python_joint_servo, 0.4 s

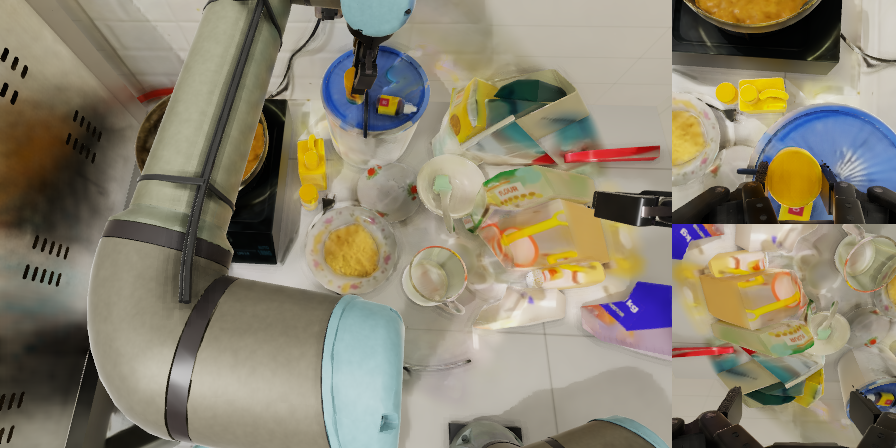R joints -70 -53 -113 -76 80 17, 375 -290 421, 49 0 -87, -1 100 -1, 87. L joints -98 -117 -62 -93 98 80, 657 39 286, -1 14 -99, 100 5 0, 43. Camera 189 41 841, 32 4 -95, 5 -100 -3
right.servo_j([-1.229, -0.925, -1.976, -1.335, 1.394, 0.293])
right.gripper.move(0.087)
left.servo_j([-1.708, -2.049, -1.087, -1.617, 1.703, 1.390])
left.gripper.move(0.043)

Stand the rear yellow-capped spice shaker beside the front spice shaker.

left.servo_j([-1.591, -1.757, -1.488, -1.505, 1.701, 1.433])
left.gripper.move(0.002)
